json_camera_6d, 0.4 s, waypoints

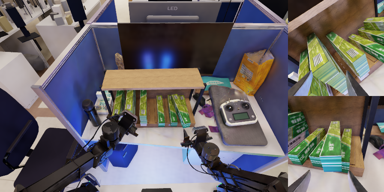R 248 183 787, -22 -60 77, 97 -14 17, 58. L -76 100 738, 33 -54 77, 81 58 6, 53. Camera 849, -3 -66 -75
{"right": {"position": [0.248, 0.183, 0.787], "rotation": [-0.009, -0.789, -0.614, 0.975, -0.144, 0.170], "gripper": 0.058}, "left": {"position": [-0.076, 0.100, 0.738], "rotation": [0.477, -0.609, -0.633, 0.814, 0.579, 0.057], "gripper": 0.053}}

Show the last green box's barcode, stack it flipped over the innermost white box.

{"right": {"position": [0.249, 0.192, 0.800], "rotation": [-0.086, -0.812, -0.577, 0.981, -0.170, 0.094], "gripper": 0.058}, "left": {"position": [-0.076, 0.100, 0.738], "rotation": [0.478, -0.608, -0.633, 0.813, 0.579, 0.058], "gripper": 0.054}}
